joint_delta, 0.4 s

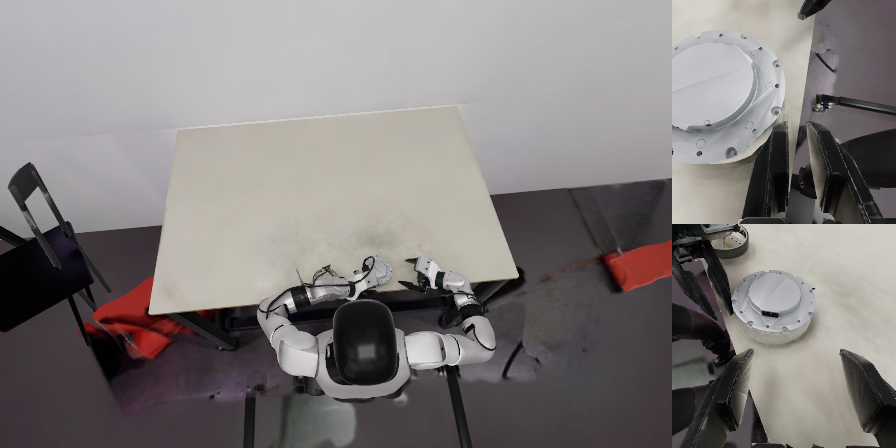R joints -8 -60 20 14 38 -13 56, 272 -171 52, 42 80 -42, 90 -42 10, 69. L joints -48 34 -64 -14 -50 41 -7, 229 -71 21, 16 -74 -66, -98 -22 2, 14. Camera -123 45 1114, 48 0 -88, -5 -100 -2

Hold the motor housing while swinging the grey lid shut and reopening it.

R502459509324551695366501 L498499500500500498499501
